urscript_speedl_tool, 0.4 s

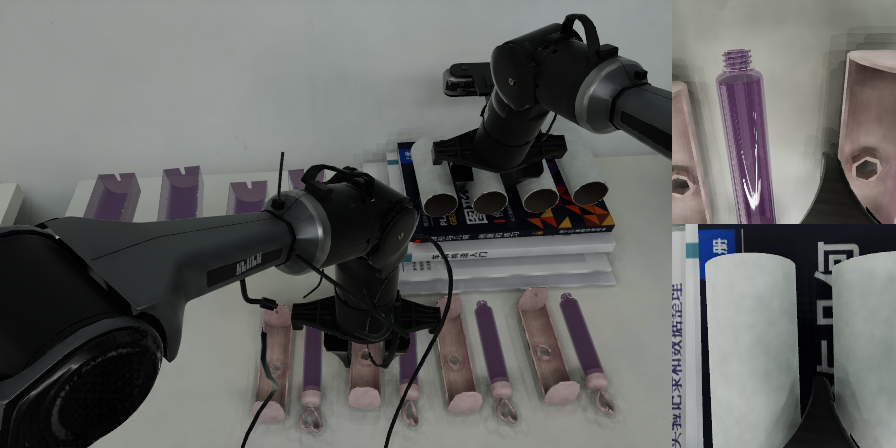R 162 484 510, -1 94 34, 100 0 3, 50. L 9 546 307, 0 100 0, 100 0 -6, 32. Camera 565, -3 74 67, 100 4 0

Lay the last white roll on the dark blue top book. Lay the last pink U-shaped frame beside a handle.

speedl(in_tool([0.025, 0.013, -0.117, 0.02, 0.18, 0.02]), a=5) # right
rq_move(119) # right
speedl(in_tool([0.000, 0.000, 0.001, 0.00, 0.00, 0.01]), a=5) # left
rq_move(135) # left
